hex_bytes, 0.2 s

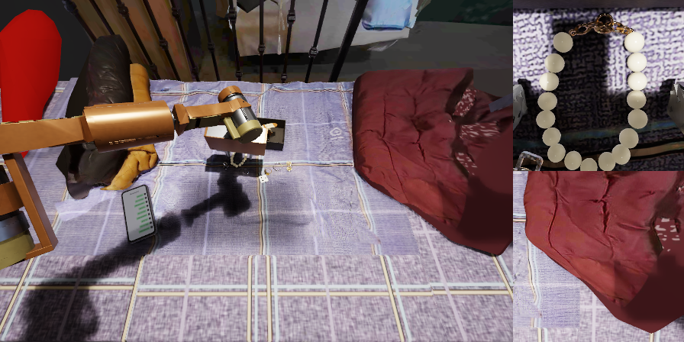R 462 259 258, 0 96 28, 100 -1 2, 84. L -53 558 339, -2 99 17, 99 4 -12, 63. Camera 586, 0 89 45, 100 0 0

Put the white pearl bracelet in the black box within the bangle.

80080080080080080000A7FE7FE80C8008008003FC
